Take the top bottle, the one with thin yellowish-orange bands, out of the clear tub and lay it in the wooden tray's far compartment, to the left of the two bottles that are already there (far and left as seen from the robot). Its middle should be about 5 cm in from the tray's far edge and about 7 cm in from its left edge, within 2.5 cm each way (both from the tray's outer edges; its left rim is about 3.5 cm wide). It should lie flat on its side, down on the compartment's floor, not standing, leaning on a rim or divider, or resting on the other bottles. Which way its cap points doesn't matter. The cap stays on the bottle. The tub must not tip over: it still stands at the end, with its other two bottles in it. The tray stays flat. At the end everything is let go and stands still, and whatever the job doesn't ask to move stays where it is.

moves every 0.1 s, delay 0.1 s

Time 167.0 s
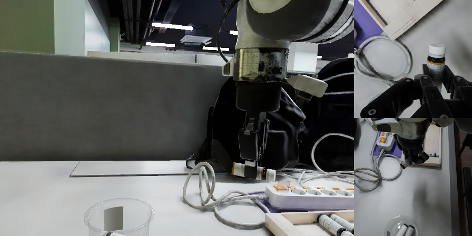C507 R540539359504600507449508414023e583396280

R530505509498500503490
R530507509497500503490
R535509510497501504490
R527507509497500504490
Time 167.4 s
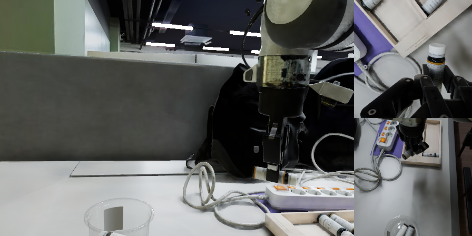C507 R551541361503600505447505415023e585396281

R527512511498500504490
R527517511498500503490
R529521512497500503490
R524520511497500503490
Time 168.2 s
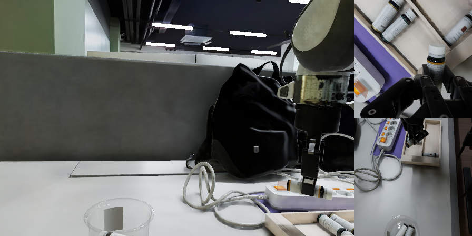C507 R570549364501600502444502417023e588398287

R506514510499498503490
R504513510499498503490
R502511510499498502490
R501511511
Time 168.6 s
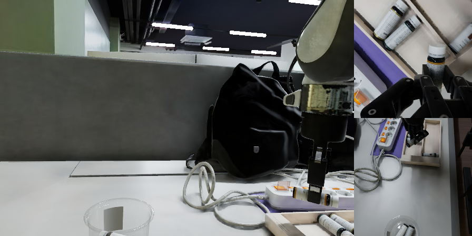C507 R573552364500600501444501417023e588399291

R501511511
R500510512
R500510512
R500510512
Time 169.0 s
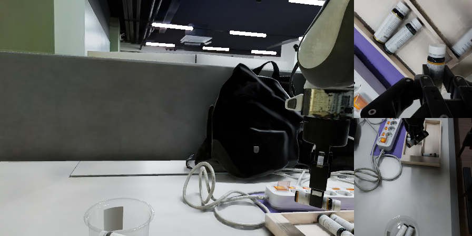C507 R574554364500600501444501417023e588400292

R500508511
R499506511
R498505511
R498504511
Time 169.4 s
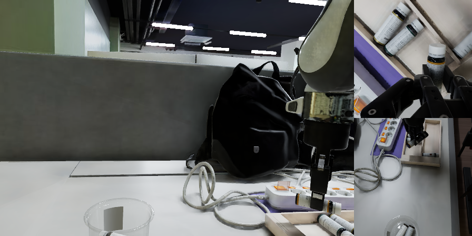C507 R575556365500600501444501417023e588401294

R498503511
R498503510
R498504509
R497503506
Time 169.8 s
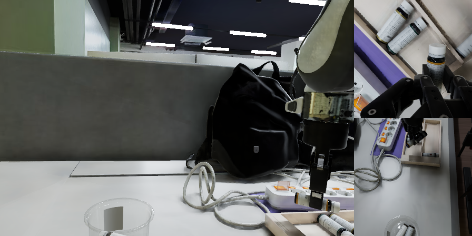C507 R575556366500600501445501416023e588401295

R496503503
R496501500
R498499498
R499498498
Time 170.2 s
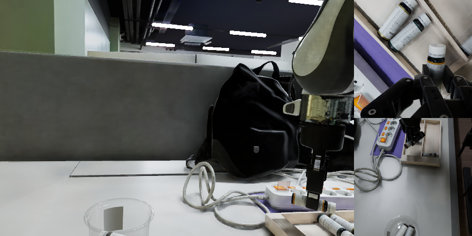C507 R574557368499600501446500416023e589402297

R501498498
R501498498
R501498498
R501498498
R501498498
R501498498
R501498498
R501498498
R501498498
R501498498
R500499497
R500499498
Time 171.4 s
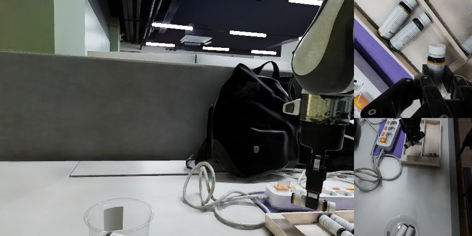C507 R574557368499600501446500416023e589402296

hold
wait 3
R501512500
R502521500
R502525500
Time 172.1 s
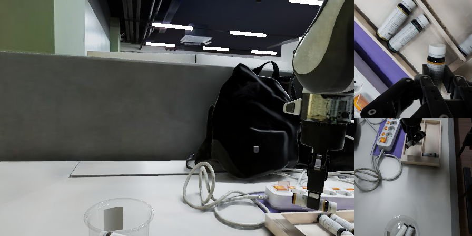C507 R574557367499600500446499416023e589402296

R502529503
R501529505
R501527507
R501523508
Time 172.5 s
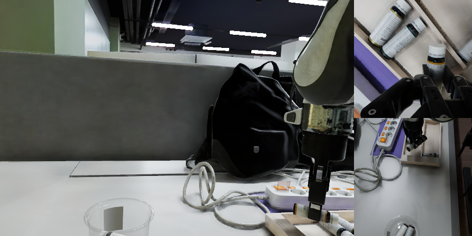C507 R574562365499600499445498416023e588404300

R501520510
R501519511
R501518511
R501517511
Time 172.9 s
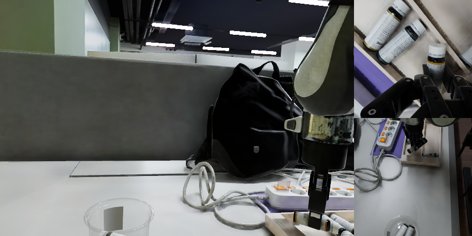C507 R575566364498600499445498416023e588406303

R500516510
R500516510
R500514509
R501512509
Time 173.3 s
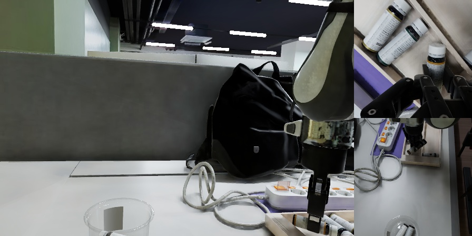C507 R575568365498600499445498417023e588408305

R501511509
R501510509
R501509509
R500509509
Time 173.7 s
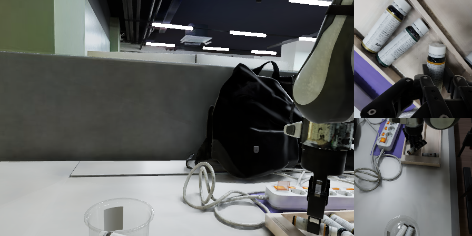C507 R575569365498600499445498417023e588408306

R500508507
R499507505
R499504503
hold
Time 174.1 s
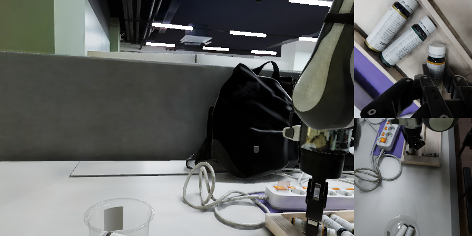C507 R575571367499600500446499416023e588410308

hold
hold
hold
hold
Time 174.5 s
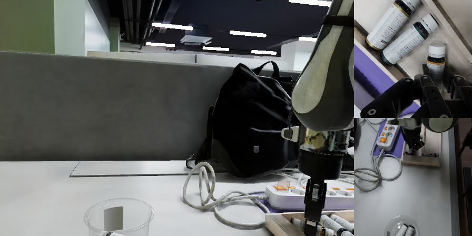C507 R575571367499600500446500416023e587410309

hold
hold
hold
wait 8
R500499499500500500519
